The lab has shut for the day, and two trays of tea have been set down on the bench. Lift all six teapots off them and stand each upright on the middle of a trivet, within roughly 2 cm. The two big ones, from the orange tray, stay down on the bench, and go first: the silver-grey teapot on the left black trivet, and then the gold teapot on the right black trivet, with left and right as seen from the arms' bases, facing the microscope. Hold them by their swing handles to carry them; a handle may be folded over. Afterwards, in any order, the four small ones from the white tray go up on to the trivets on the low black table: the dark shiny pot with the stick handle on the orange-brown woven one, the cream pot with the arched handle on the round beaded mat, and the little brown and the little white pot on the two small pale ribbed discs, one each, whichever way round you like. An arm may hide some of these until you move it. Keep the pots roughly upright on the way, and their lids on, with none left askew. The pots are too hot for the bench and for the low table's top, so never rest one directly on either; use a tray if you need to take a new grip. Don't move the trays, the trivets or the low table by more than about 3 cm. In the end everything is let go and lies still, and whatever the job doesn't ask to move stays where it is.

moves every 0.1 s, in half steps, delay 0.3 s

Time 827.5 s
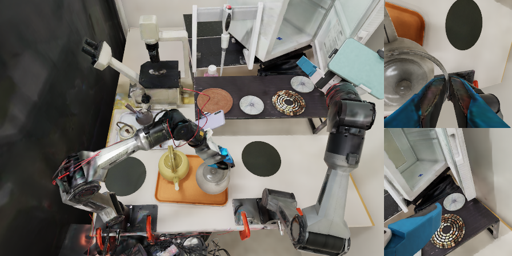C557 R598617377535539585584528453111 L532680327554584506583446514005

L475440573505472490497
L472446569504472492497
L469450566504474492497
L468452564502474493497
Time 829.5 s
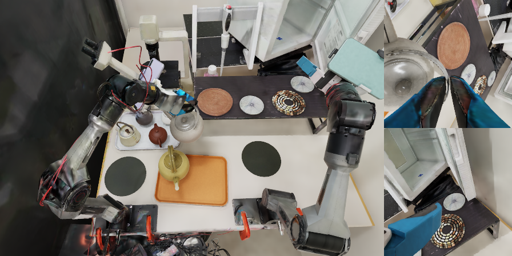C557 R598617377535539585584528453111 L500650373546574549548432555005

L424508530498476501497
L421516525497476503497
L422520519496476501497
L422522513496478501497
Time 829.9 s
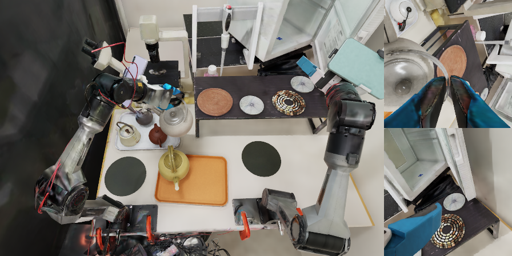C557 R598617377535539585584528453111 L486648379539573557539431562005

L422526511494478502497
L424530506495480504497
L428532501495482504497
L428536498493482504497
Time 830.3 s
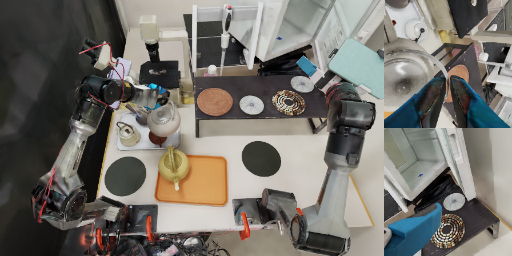C557 R598617377535539585584528453111 L475651381531574559532433567005

L428538495493482504497
L431540490493482504497
L435544482493484504497
L438546479493484504497
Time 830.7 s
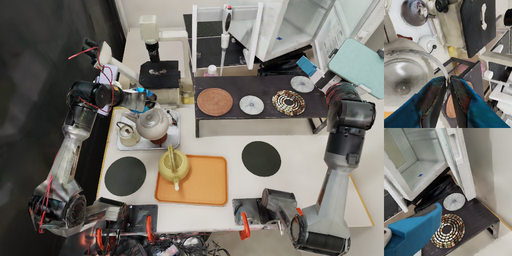C557 R598617377535539585584528453111 L462655381523577560525436573005

L438546476493484504497
L441546474493484504497
L441546474493484504497
L443546470493484504497
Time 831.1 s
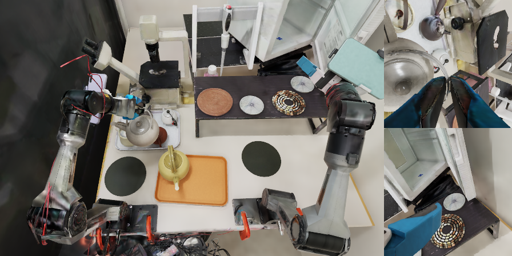C557 R598617377535539585584528453111 L450662376515580558517440578005

L443548467493484504497
L445548463494484502497
L446548461494484502497
L451548458496484501497
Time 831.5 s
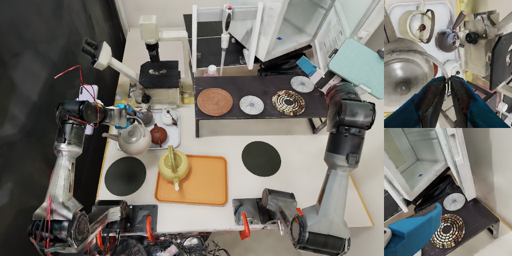C557 R598617377535539585584528453111 L442668371510582556511443582005

L457546458494482500497
L460544455496480498497
L464542457496480498497
L474532469499486498497
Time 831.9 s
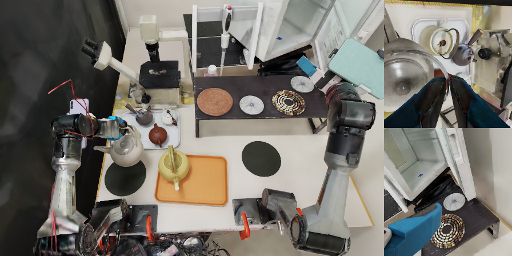C557 R598617377535539585584528453111 L432676362502584554502446584005

L480528473499488498497
L481524477499488498497
L485524479499488498497
L487522482499490498497
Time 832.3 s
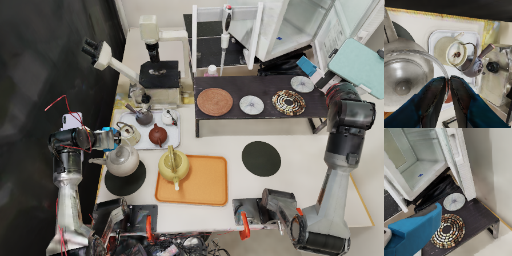C557 R598617377535539585584528453111 L427680356498585553494447585005

L492518488499492498497
L489516491499494498497
L489516491499492498497
L488518489500492500497
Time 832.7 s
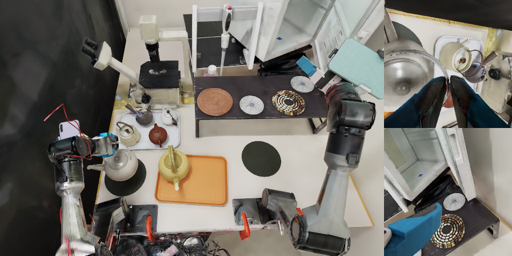C557 R598617377535539585584528453111 L424683352495585553489447584005

L492518488499494498497
L490516488499492498497
L492512494
L499510498
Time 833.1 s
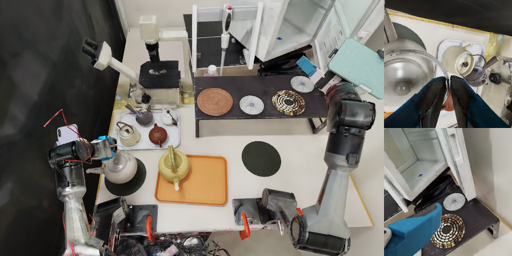C557 R598617377535539585584528453111 L423684349493584553485446583005

L500510500
L500512500
L500510500
L500510500
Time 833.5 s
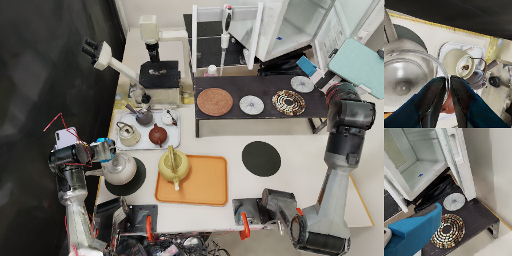C557 R598617377535539585584528453111 L422684349491584554483446582005

L500508503
L500506503
hold
hold
hold
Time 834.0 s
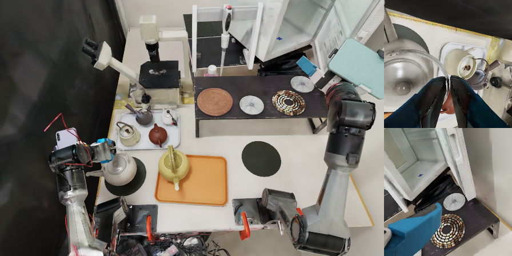C557 R598617377535539585584528453111 L422685348491584553483446583005

hold
hold
hold
hold
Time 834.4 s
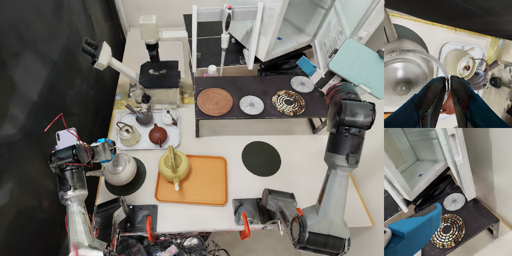C557 R598617377535539585584528453111 L422685349491584553483446582005

L503512503
L505524506
L506538508
L504544507500502503497
L500542506
L497536505
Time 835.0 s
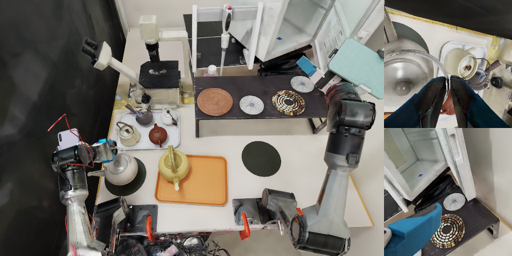C557 R598617377535539585584528453111 L423688349492584553482446583005

L495524504
L497516503
L497510500501500502537
L497510500500500503537
